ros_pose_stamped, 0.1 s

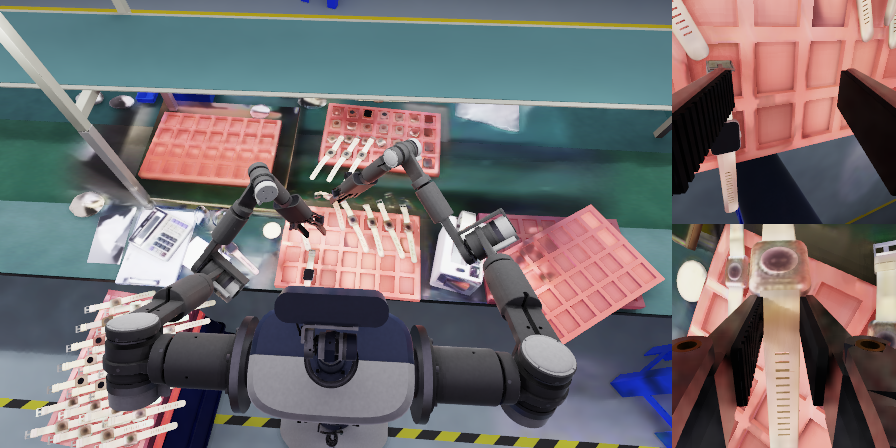R 590 25 171, 12 47 -88, 38 -84 -39, 20. L 463 88 160, -5 -41 -91, -2 -91 41, 55. Camera -102 -15 1280, 47 3 -88, 5 -100 0
right_pose: {position: {x: 0.5905, y: 0.0253, z: 0.1714}, orientation: {x: -0.953, y: -0.174, z: -0.105, w: 0.226}}
right_gripper: {position: 0.0201}
left_pose: {position: {x: 0.4632, y: 0.0875, z: 0.1605}, orientation: {x: 0.977, y: -0.014, z: -0.025, w: 0.209}}
left_gripper: {position: 0.0555}

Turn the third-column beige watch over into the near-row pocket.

right_pose: {position: {x: 0.5863, y: 0.0103, z: 0.1999}, orientation: {x: -0.928, y: -0.143, z: -0.083, w: 0.335}}
right_gripper: {position: 0.0161}
left_pose: {position: {x: 0.5071, y: 0.0822, z: 0.1933}, orientation: {x: 0.944, y: -0.001, z: -0.015, w: 0.330}}
left_gripper: {position: 0.0569}
